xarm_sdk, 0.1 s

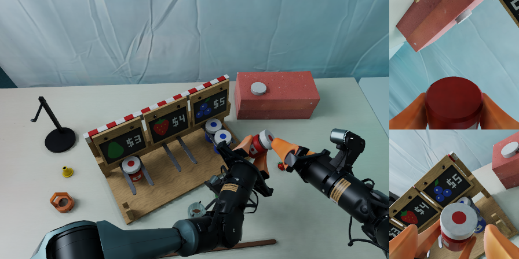R 310 -253 236, 84 46 -29, 17 -73 -66, 63. L 347 -202 179, 88 -46 -12, 44 67 60, 46. Camera -13 -46 746, 59 -3 -80, -5 -100 0
right.set_servo_cartesian([309.9, -253.0, 235.6, -113.3, -43.9, -44.7])
right.set_gripper_position(540)
left.set_servo_cartesian([346.7, -201.6, 179.3, 101.3, 51.9, 71.1])
left.set_gripper_position(391)

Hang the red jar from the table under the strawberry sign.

right.set_servo_cartesian([310.0, -253.0, 235.7, -113.3, -43.9, -44.7])
right.set_gripper_position(548)
left.set_servo_cartesian([347.5, -200.8, 186.4, 100.8, 52.9, 71.2])
left.set_gripper_position(6)
